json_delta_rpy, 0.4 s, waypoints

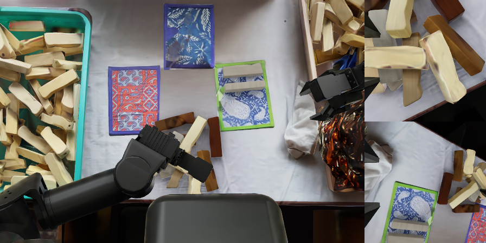R 374 -277 194, -15 41 -90, 94 34 -1, 55. L 264 80 61, 0 -2 -100, -87 49 -1, 56. Camera 146 33 1171, 19 0 -98, 0 -100 0

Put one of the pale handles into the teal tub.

{"right": {"rotation": {"roll": 0.0, "pitch": 0.0, "yaw": 0.1}, "grip": 0.52}, "left": {"position": {"x": -2.6, "y": -0.9, "z": -4.1}, "rotation": {"roll": 0.1, "pitch": 0.3, "yaw": -0.3}, "grip": 0.00}}
